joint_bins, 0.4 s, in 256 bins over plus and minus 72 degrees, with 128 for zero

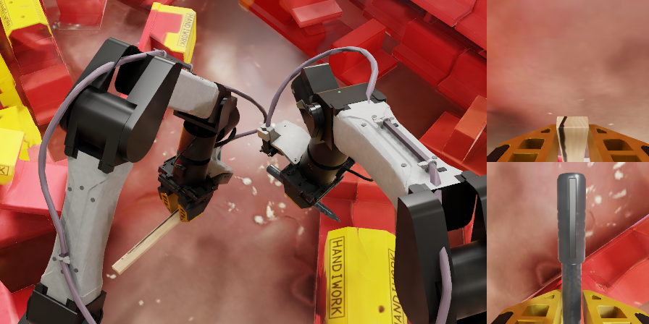R joints 39 127 104 -58 -6 -29, 350 45 187, 5 18 -98, 93 -37 -2, 12. L joints -5 130 77 -59 -5 13, 299 252 72, -35 12 -93, -32 -95 0, 18. Camera -125 -50 945, 53 22 -82, 39 -92 0

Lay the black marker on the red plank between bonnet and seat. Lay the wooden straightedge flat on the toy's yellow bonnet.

107 145 135 125 121 68 0 128 127 129 127 129 127 9
